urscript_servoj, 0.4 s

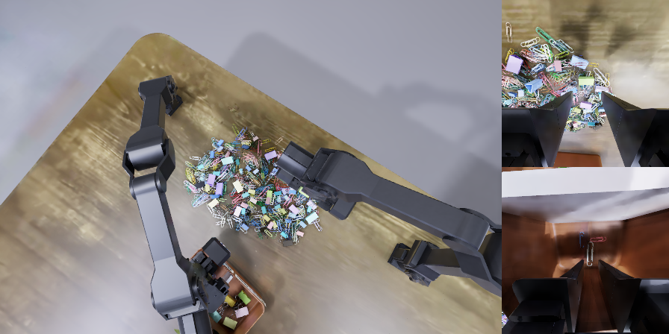R joints -38 144 131 -76 4 -31, 328 -37 40, 6 -3 -100, 98 -16 6, 22. L joints -2 102 73 -61 0 91, 2 85 75, -1 0 -100, 0 100 0, 42. Camera 152 7 772, -17 -11 -98, -57 82 0
servoj([-0.6567, 2.5132, 2.2878, -1.3278, 0.0651, -0.5485]) # right
rq_move(191) # right
servoj([-0.0269, 1.7728, 1.2675, -1.0704, 0.0028, 1.5816]) # left
rq_move(130) # left

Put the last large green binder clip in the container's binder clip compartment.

servoj([-0.6582, 2.4545, 2.2777, -1.3345, 0.0614, -0.5500]) # right
rq_move(199) # right
servoj([-0.0395, 1.8252, 1.1660, -0.9142, 0.0057, 1.5653]) # left
rq_move(132) # left
